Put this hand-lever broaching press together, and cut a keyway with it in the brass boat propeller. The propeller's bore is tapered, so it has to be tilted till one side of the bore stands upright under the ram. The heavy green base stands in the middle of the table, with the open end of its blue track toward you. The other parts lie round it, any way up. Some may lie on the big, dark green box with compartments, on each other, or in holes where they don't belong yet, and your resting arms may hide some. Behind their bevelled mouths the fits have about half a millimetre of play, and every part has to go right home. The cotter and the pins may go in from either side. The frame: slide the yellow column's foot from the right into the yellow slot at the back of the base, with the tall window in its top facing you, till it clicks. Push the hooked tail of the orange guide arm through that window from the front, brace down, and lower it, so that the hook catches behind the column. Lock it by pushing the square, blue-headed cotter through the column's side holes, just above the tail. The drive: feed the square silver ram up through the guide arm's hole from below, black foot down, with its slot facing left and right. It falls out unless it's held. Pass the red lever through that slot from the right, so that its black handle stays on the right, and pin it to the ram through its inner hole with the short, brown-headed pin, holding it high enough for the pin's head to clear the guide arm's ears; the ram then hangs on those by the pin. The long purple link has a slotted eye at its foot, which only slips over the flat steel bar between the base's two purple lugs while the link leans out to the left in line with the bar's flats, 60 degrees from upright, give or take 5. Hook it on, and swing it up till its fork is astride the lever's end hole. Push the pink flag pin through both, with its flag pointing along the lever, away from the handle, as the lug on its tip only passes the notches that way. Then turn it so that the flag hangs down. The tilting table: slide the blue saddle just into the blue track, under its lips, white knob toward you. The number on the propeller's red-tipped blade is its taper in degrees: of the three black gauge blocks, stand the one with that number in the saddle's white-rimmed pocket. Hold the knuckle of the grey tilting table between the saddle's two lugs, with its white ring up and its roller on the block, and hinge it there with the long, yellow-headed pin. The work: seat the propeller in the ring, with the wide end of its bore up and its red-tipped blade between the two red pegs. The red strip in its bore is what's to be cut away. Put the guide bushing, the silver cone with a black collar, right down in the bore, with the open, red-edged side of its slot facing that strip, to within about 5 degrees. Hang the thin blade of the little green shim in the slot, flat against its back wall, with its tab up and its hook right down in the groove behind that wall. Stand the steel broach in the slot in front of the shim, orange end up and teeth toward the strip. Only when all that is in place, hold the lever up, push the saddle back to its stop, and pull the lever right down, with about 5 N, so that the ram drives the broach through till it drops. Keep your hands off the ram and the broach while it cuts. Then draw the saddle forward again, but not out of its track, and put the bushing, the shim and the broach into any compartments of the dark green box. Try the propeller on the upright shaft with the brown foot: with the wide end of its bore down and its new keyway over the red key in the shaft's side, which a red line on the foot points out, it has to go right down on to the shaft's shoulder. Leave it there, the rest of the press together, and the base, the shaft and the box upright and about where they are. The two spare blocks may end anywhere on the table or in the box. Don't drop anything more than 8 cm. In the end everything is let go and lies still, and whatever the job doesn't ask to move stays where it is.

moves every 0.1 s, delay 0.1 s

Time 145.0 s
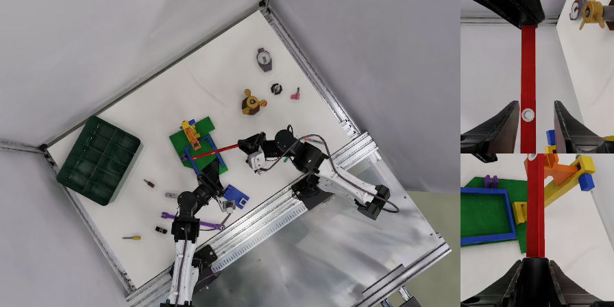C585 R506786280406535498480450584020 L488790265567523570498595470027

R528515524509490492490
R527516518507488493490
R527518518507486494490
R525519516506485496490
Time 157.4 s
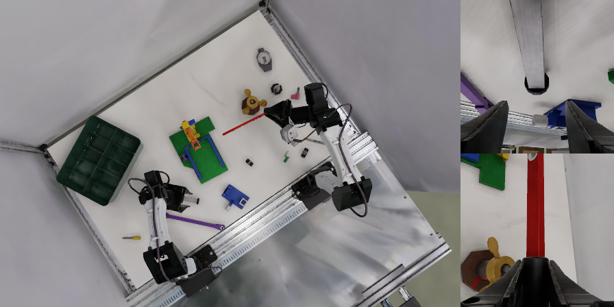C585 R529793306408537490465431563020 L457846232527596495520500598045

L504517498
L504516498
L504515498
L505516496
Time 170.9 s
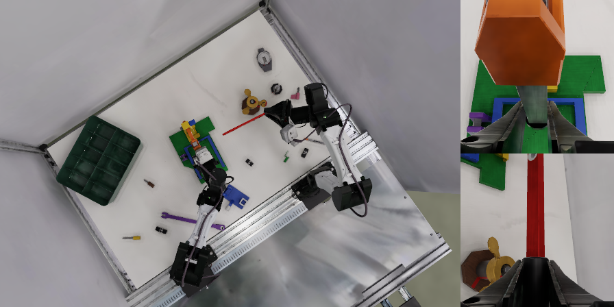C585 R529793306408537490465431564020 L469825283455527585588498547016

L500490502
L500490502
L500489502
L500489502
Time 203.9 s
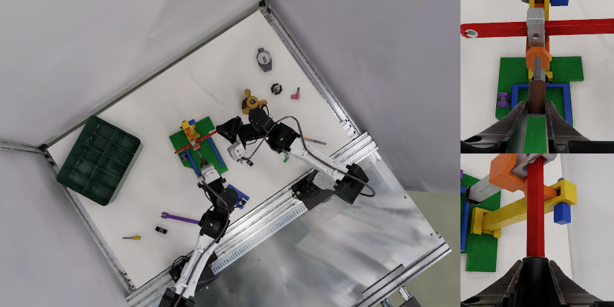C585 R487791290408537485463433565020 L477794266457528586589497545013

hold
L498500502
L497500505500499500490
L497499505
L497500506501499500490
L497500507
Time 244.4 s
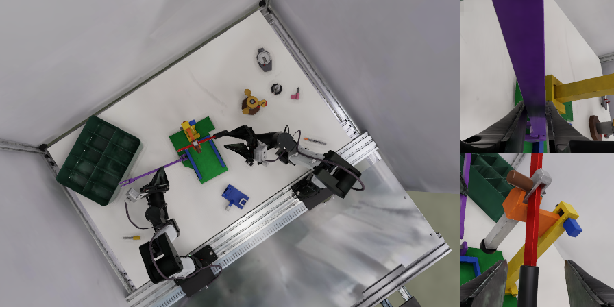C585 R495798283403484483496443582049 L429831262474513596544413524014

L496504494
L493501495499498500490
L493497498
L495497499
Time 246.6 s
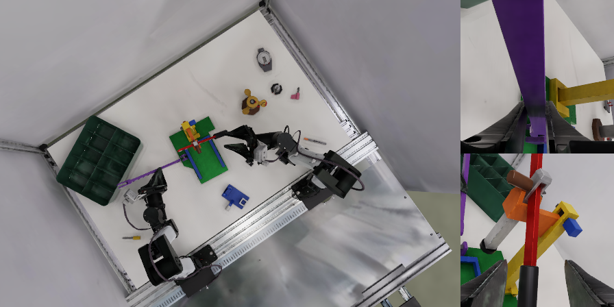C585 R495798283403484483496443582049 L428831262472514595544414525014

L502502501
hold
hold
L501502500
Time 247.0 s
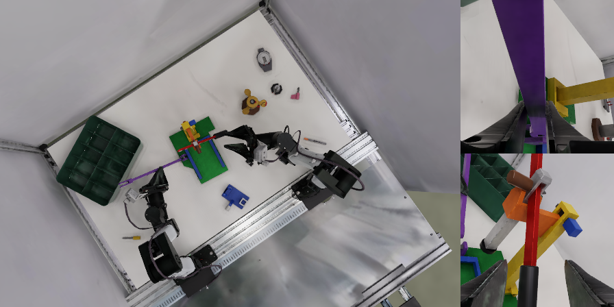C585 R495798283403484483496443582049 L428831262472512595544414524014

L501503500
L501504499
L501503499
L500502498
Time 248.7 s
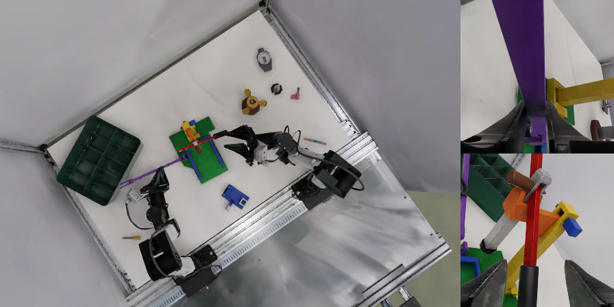C585 R495798283403484483496443582049 L429832263471512595543413524014

L504503505
L505502506
L506502508
L506501508501500501490
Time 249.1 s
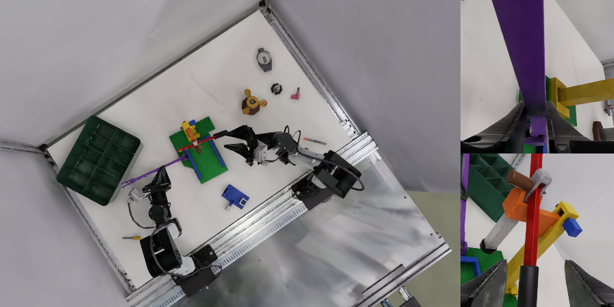C585 R495798283403484483496443582049 L430833263470512595543413525014

L505500509
L505499511
L504498510
L504499510
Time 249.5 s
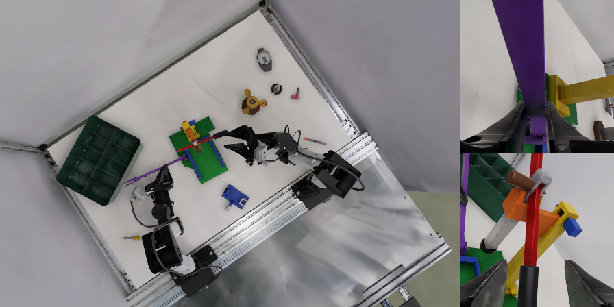C585 R495798283403484483496443582049 L432834265470512595543413525014

L504499509
L502498509
L503499508
L500500500500500500490
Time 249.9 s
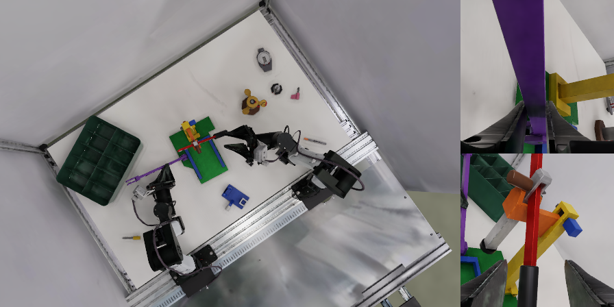C585 R495798283403484483496443582049 L433835266470512595543414525014

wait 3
L501498502
L500495504500500502490
L503492505497500507490
L505488506495500511490
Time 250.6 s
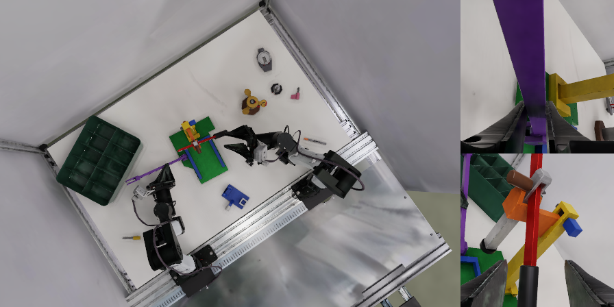C585 R495798283403484483496443582049 L433835266470512594544414525014

L507485506492500516490
L508484507491500518490
L508485508491500519490
L509485508491500519490
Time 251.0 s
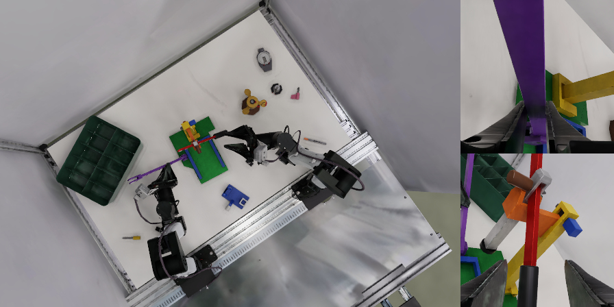C585 R495798283403484483496443582049 L435832266467514593554422531014

L509486508490500519490
L510486509490500519490
L510487509490500519490
L510487509490501519490
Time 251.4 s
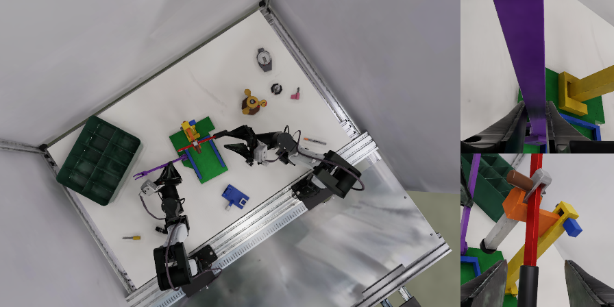C585 R495798283403484483496443582049 L439830268463516592566435538014

L511487509490501519490
L511487509490501519490
L512488509490500519490
L512488509490500519490
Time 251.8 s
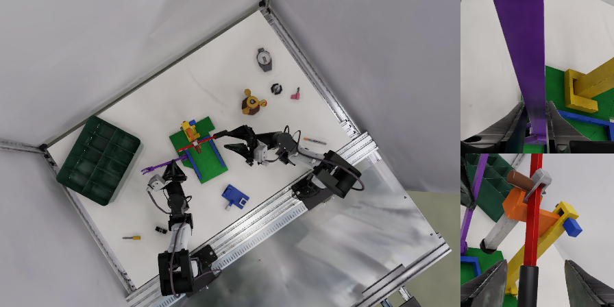C585 R495798283403484483496443582049 L442828270460518590576451543014

L512490509490500518490
L512491509489500518490
L511495508489500517490
L510498508490500515490
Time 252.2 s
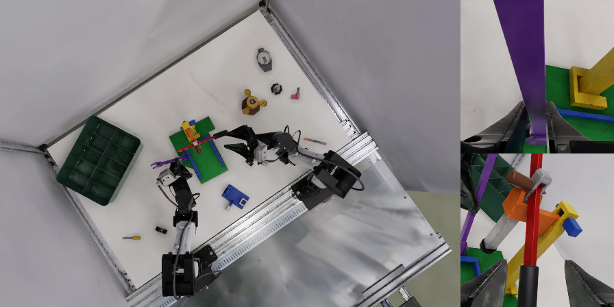C585 R495798283403484483496443582049 L446827272457519588583469547014

L509501506490500513490
L506503505492501510490
L506502505492500510490
L506501505493500510490
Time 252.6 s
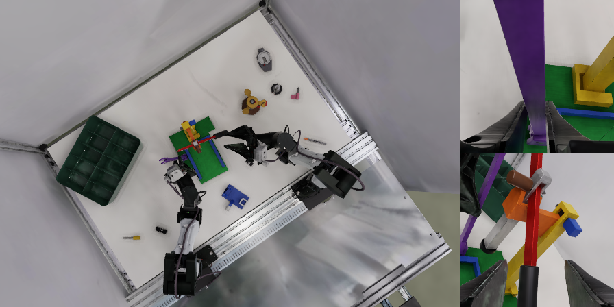C585 R495798283403484483496443582049 L448827273455519587586482548014

L508500506493500511490
L506501505494501508490
L504501504495501506490
L502501503496501503490
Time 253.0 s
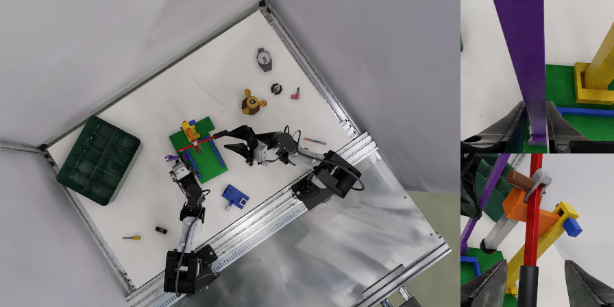C585 R495798283403484483496443582049 L450827274454519587587490549014

L502501503496500503490
L501501503497500502490
L501502503497500502490
L501502502497500502490
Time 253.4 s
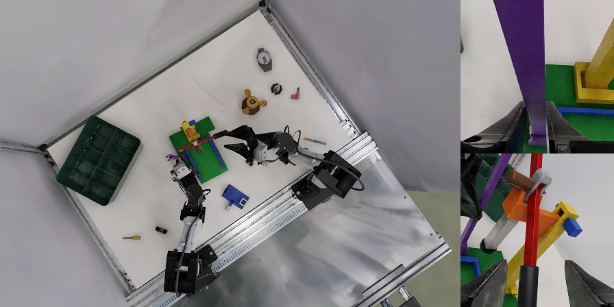C585 R495798283403484483496443582049 L450827274454519586587492549014

L500501501
L500501501
hold
R485492500501494497500
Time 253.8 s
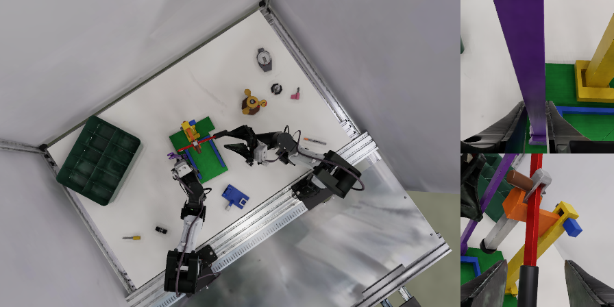C585 R495798283403484483496443582049 L450827274453520586587494549014

R470483499502488495500
R460472498503482493500
R458471495502479490500
R464477486500476487500
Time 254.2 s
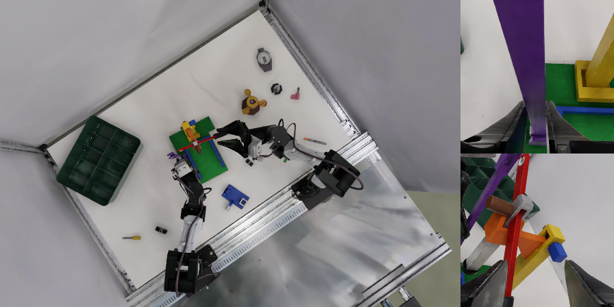C585 R487789285404484475490440579049 L450827274453520586587494549014

R469479481499475485500
R480493482498481487500
R489505484497487489500
R497516486497492491500
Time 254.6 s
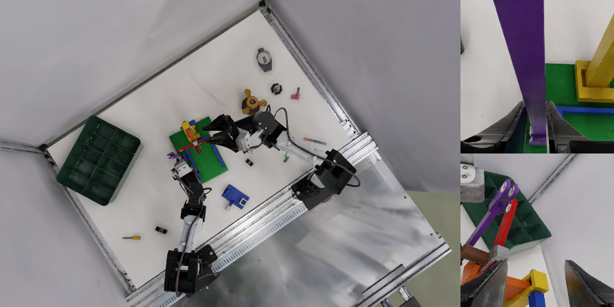C585 R478778284410491458472439574049 L450827274453520586587494549014

R497515489497494493500
R497510491499495496500
R497507492499496497500
R497504494500497498500
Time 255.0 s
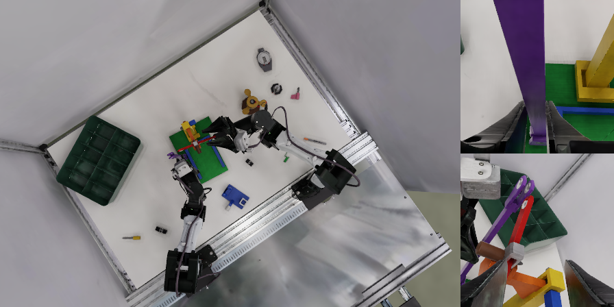C585 R478781282411495455466442574049 L450827274453520586587494549014

R498500496
R499497499
R499496500
R500497501
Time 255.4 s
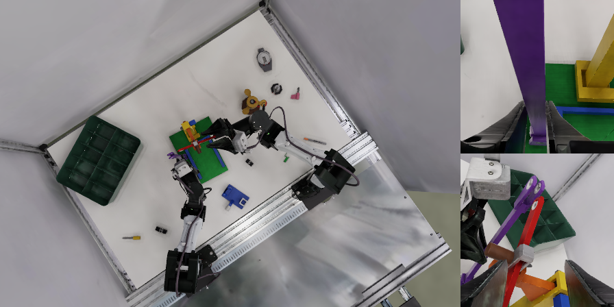C585 R478782281412496453463443574049 L450827274453520586587494549014

R500498501
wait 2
L501501500499501500490
L502502501
L502501501
L502501501
L502501501
L502501501
L502501501
L502501501
L501501501
hold
L502502501498502501490
L502502502497502501490
L502502502497502501490
L502502501498502501490
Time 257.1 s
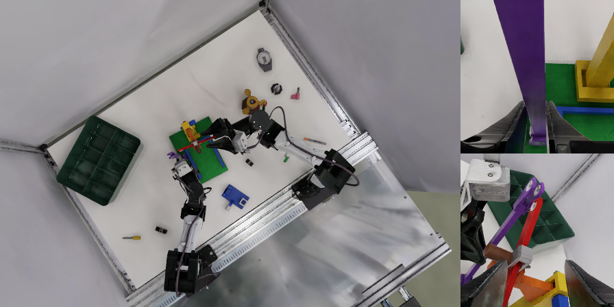C585 R477782281412496453463443573049 L450827275453521586587495549014

L502502501
L502502500
L502502500
L502502500
L502502500
L502502500
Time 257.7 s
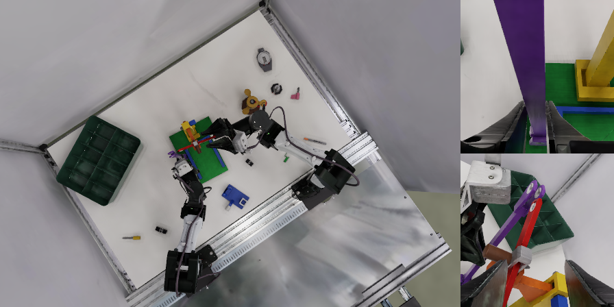C585 R477781281412496453463443573049 L451827275454521586588496548014

L501502500
L501502500
L501502500
L503502501498500502490
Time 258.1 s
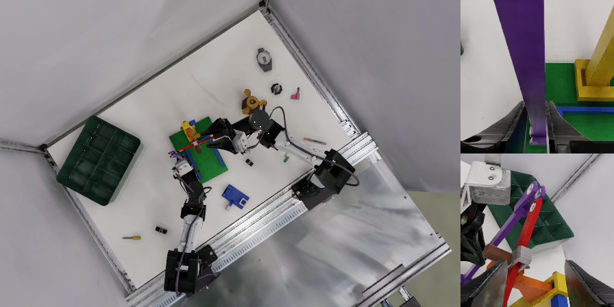C585 R477781281412496453463443573049 L451827275454521586588497548014

L505502502496500505490
L507502503495500507490
L508503503495499508490
L508503502495499509490
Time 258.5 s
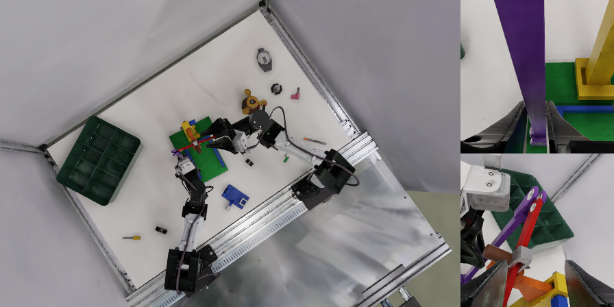C585 R477781281412496453463443573049 L452827275454521586588502547014

L508503502495499509490
L506503501496499506490
L503503500497499503490
L501503499
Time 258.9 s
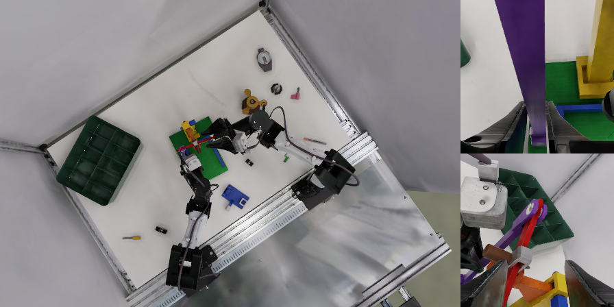C585 R477781281412496453463443573049 L454828276451521585587512547014

L501502499
L501502499
L501503499
L501503499
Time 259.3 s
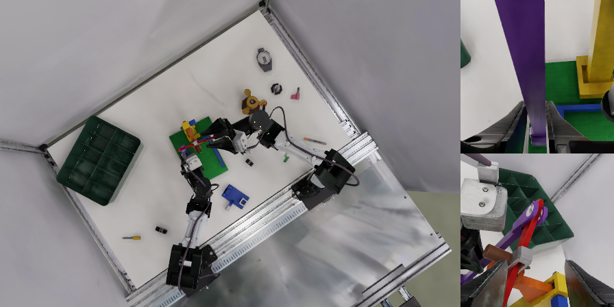C585 R477781281412496453463443573049 L454828277451521585587513547014

L500502499
L500502498
L500502498
L500502498
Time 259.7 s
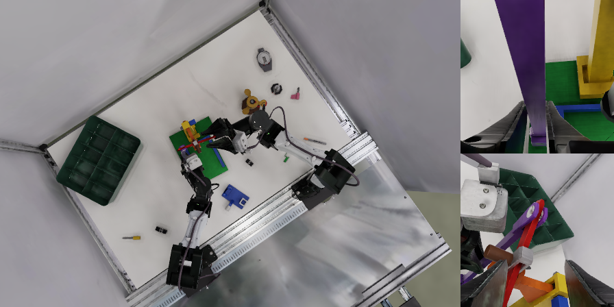C585 R477781281412496453463443573049 L454828277451521584587513547014

L500502498
L500502498
L500502499
L500502499
L501502499
L501502499
L501502499
L500502499
L501502499
L501502499499500500530
L501502499499500500530
L501502499499501500527
L497493502503500501500
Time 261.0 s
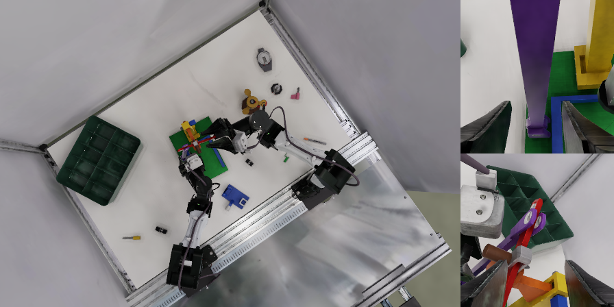C585 R477781281412496453463443573049 L455831276452526584588513546041

L495488503505499501500
L495487503506499502500
L496488503506499501500
L497488503505499501500
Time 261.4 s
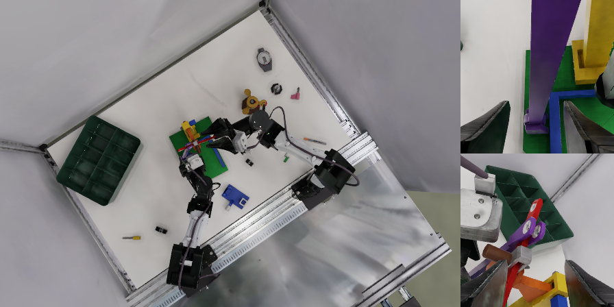C585 R477781281412496453463443573049 L456831276453526584588513545043

L497491502504499501500
L497493501
L497495500
L497498499
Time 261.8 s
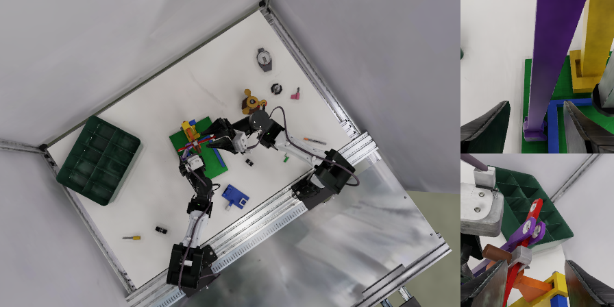C585 R477781281412496453463443573049 L456829277453522585588512546043

L498499499
L498500499
L498500499
hold
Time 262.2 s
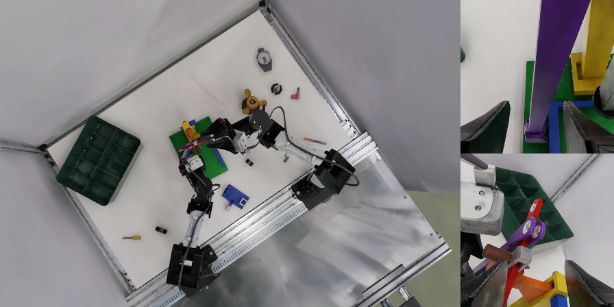C585 R477781281412496453463443573049 L455828277452522585588512546043

hold
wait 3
L500502495
L500503491499500499500
L501499488
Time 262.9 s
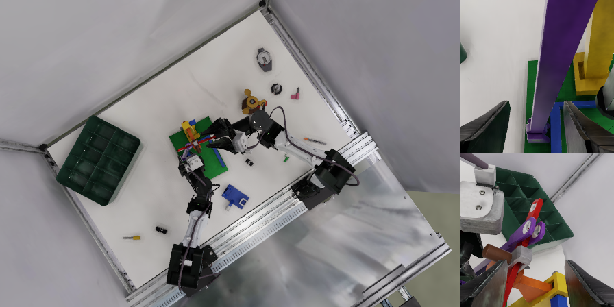C585 R477781281412496453463443573049 L455829276452522585588512547043

L502491487501499499500
L506486486
L510486482
L514487479
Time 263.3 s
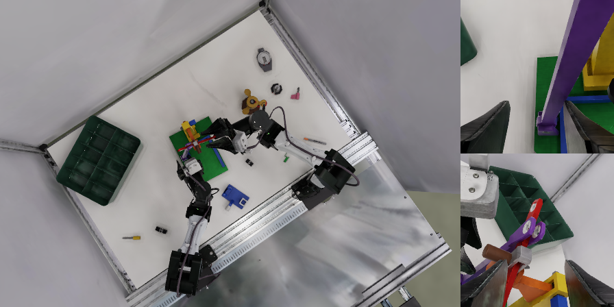C585 R477781281412496453463443573049 L454826272450521584587512548043

L518488477
R504501508495505497500 L508485484497500497500
R509503517490511493500 L497483491496500497500
R513506522485515490500 L485486491492500497500
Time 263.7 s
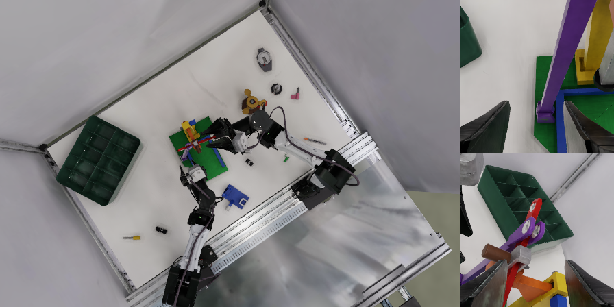C585 R477781282411496454464443574049 L458819267451520585587511547043

R517508524481518487500 L480484490489501497500
R518513520480517486500 L479483481487502496500
R518517518479517486500 L482484474485504495500
R514519513481513487500 L489491475485505495500
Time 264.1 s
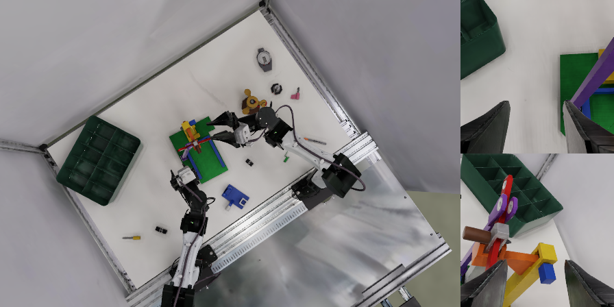C585 R482780290405498470474454585049 L449813262449526582586513550043

R515521512481513488506 L491496471484505494500
R517520513481513488506 L493500467483505493500
R516518510484512490505 L495502470485504493500
R518517510484513490500 L497498466487503493500
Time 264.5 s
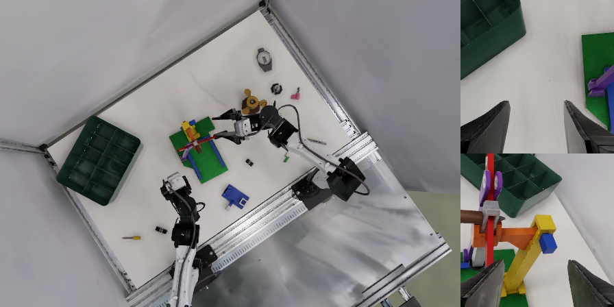C585 R485783294402504482482469593054 L443809252451537579587515547043

R520517510483514490500 L499497463487503492500
R518518508484512491500 L500499467488503492500
R520519508483513491500 L499498463489503492500
R521520508483514490500 L499499461488503492500
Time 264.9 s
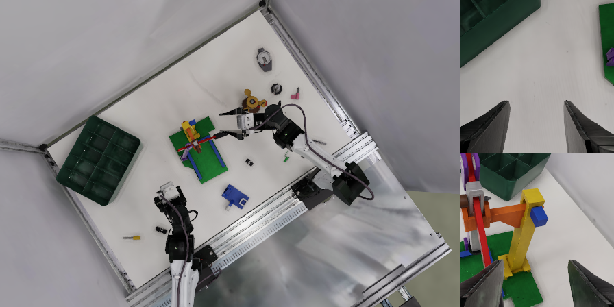C585 R490785298401510494492480598055 L441807241452546575587516546043

R519519506484512491500 L500501466489503492500
R522519506484514491505 L497500464489503492500
R524521506483515491505 L495500463488503492500
R522520505485513492500 L497502469489503493500
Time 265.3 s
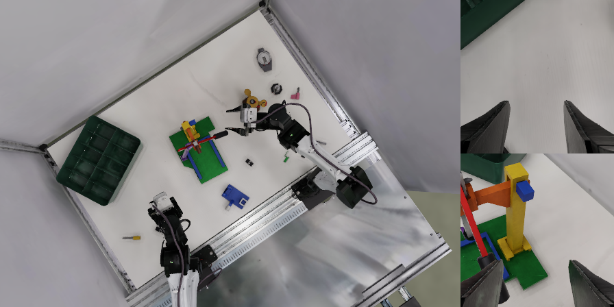C585 R495788302402517506505492600057 L438806230454555570587514547043

R523521505485514492500 L495501467490504492500
R525522504484515492500 L493501467490504491500
R522521502485512493500 L493501472491504492500
R525520502485514493500 L494498470492504491500
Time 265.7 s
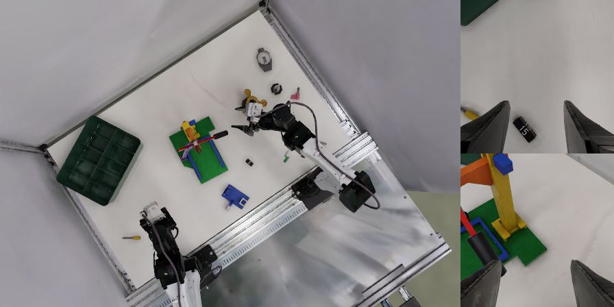C585 R502792305405525518519502598059 L432807219454563563586513550043

R527520502485515493500 L499498469494506489500
R524520501486513494500 L501498473495506490500
R526521501486515494505 L503497468497505488500
R528523502485516493505 L509498468498506486500
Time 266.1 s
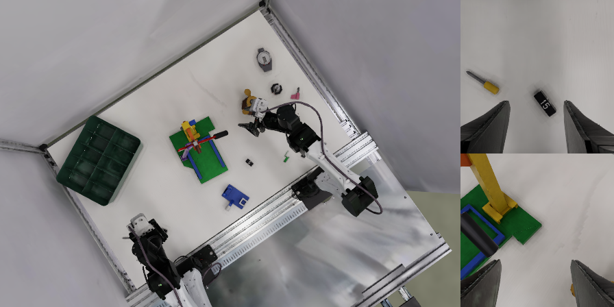C585 R509795307410533528532510594060 L427806208456569557584510553043

R523521501486514494500 L511498475499506487500
R525522504485515493500 L513498487499507490500
R526523508485517493500 L517498502500511493500
R528526514483520491500 L514497507501510495500
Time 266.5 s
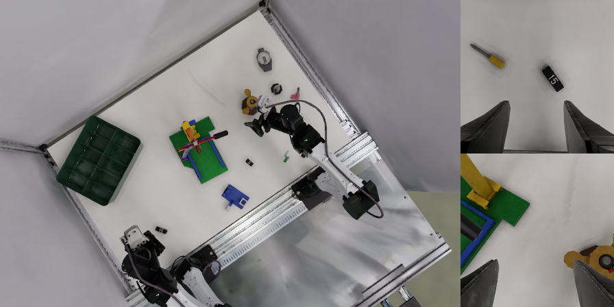C585 R516800309417541536546517587063 L426807198460574554583504556043

R528525519483521491500 L510495506502507496500
R525524523483521491500 L508494506502506497500
R524521527483522492500 L507494506502505497500
R524519527484522492500 L506495506502504498500
